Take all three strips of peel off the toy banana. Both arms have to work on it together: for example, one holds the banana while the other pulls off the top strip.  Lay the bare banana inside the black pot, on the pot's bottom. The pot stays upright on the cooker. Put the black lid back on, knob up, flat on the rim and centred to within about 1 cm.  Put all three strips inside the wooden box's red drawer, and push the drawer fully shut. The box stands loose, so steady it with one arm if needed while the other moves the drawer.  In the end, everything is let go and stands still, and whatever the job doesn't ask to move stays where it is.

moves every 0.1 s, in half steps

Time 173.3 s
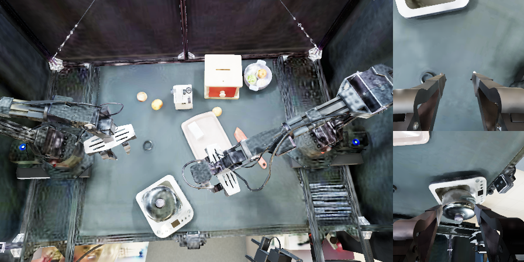C569 R507692284454587481538501408046 L436701305506599487408501460031

done
